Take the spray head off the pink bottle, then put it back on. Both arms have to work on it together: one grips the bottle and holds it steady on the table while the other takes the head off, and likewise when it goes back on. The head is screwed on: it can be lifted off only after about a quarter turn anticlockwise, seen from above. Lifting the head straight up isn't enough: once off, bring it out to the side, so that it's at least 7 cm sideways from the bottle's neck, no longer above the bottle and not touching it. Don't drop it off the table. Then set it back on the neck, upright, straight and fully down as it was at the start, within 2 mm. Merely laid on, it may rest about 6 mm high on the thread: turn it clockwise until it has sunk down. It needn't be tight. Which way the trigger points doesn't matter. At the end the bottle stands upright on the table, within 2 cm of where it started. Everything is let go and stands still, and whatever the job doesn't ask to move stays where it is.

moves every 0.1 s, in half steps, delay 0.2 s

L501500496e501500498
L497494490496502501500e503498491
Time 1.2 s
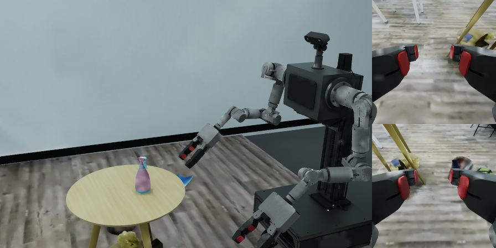C520 R500762799431569478468499595106e636702855 L565777603430567475469502595106e711703646 E500532

L500492477491504501500e509496480
L503488461489508502500e514494471
L502484450487510502500e517492462
L502478437482510502500e516488453
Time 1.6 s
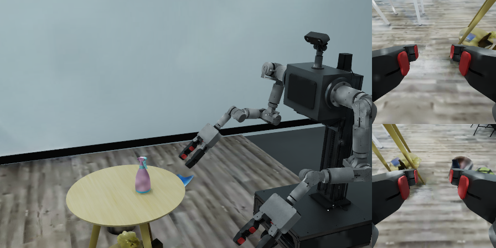C520 R500762799431569478468499595106e636702855 L566775598429565473470506595106e712703643 E500532

L506474426478512501500e521484446
L507466418475514500500e523480438
L505456411472514501500e526472431
L504448406470518502500e528466425
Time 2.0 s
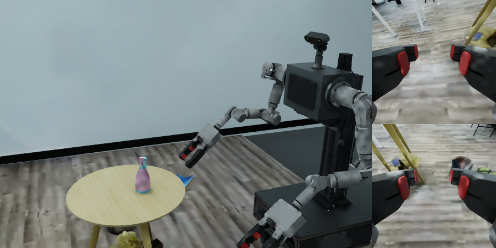C520 R500762799431569478468499595106e636702855 L567771582427561469477520595106e716700632 E500532

L504436402466520501500e527458420
L501424403465522499500e526450418
L499412404463524498500e525440415
L495400410462526500500e523430415
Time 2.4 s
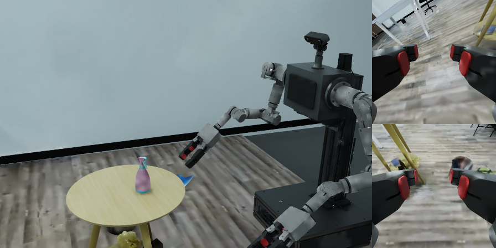C520 R500762799431569478468499595106e636702855 L569759560423553465489542590106e721692617 E500532

L492390419460528499500e519420418
L489380427457530496500e517410419
L485370440455532495500e511398424
L481362458455534495500e507390430
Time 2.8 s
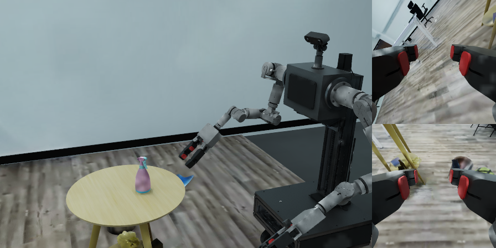C520 R500762799431569478468499595106e636702855 L568740542418545465502564577106e726679601 E500532

L476358477456536493500e500384439
L470356494454538493500e493376447
L467356516453540490500e485370457
L465356535457540490500e479362468
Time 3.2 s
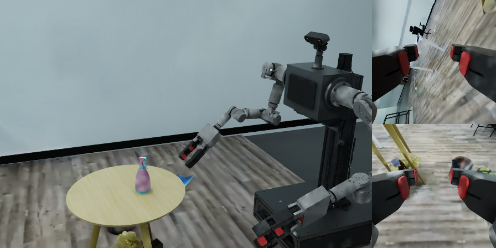C520 R500762799431569478468499595106e636702855 L564705530411536473523587543106e727652585 E500532

L465366558455542489500e473364480
L464372581456544487500e467362493
L466390600456546485500e456364506
L469402616455548483500e451364519
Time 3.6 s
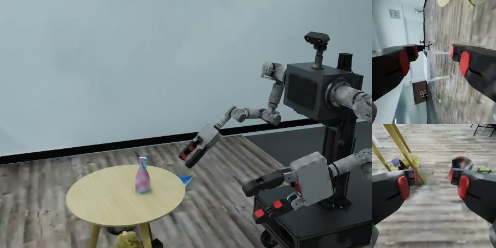C520 R500762799431569478468499595106e636702855 L557674538408537488537593503106e722624579 E500532

L474406626457546483500e448370533
L480430645458546479500e445376544
L490448653461548478500e441384556
L500470659462548476500e437394565
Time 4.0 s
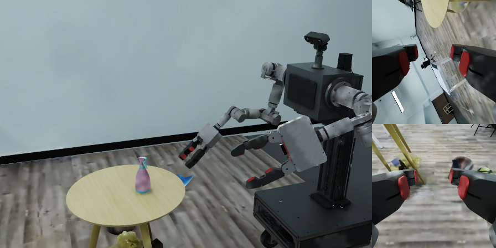C520 R500762798431569477468499595106e636702855 L551652562412546505541582460106e713596584 E500532

L508484661462546476500e439404574
L518498663464546475500e438414582
L530514658467546474500e436428588
L541526652467544472500e438438593
